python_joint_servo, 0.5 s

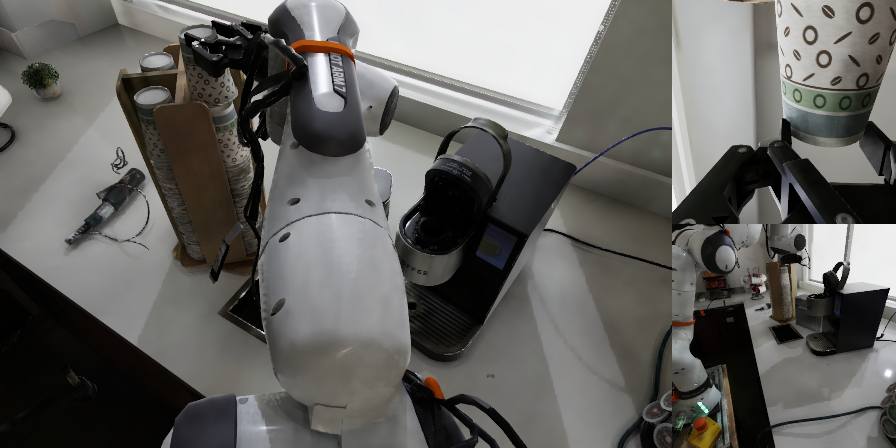R joints -5 24 38 -76 83 131 -100, 675 467 554, 18 98 4, -98 18 0, 55. Camera 139 -6 866, 61 27 -75, 41 -91 0
arm.servo_j([-0.092, 0.427, 0.660, -1.321, 1.455, 2.284, -1.746])
arm.gripper.move(0.055)

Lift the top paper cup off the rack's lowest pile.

arm.servo_j([-0.073, 0.421, 0.646, -1.262, 1.410, 2.287, -1.665])
